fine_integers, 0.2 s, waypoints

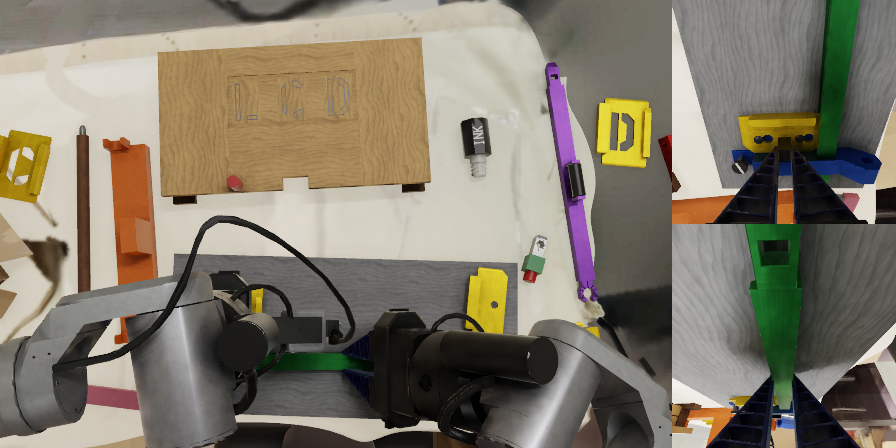R 208 -35 13, 0 46 -89, -100 -1 0, 19. L 251 103 20, 0 -6 -100, -100 0 0, 14. Camera 304 1 749, 10 -3 -100, 0 -100 3
20771,-3502,1273,-19622,19451,4783,1896,25110,10256,1970,21982,-21884,611,1396

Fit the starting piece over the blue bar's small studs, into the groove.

20746,-3469,1276,-19622,19457,4781,0,25055,10299,1964,21962,-21889,516,2566
